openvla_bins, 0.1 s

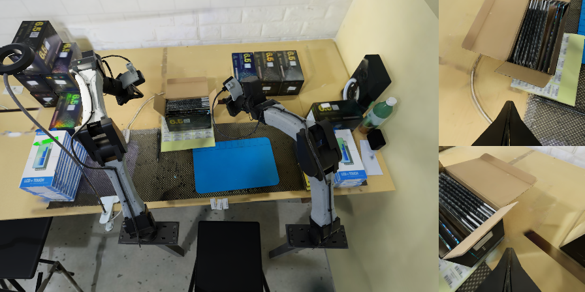R 23 -186 1026, -62 -24 75, 67 -65 35, 0. L -304 -196 961, 57 8 82, 42 83 -37, 0. Camera 948, 0 -47 -89

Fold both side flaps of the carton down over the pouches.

128 128 128 128 128 128 0 129 130 129 132 130 127 0
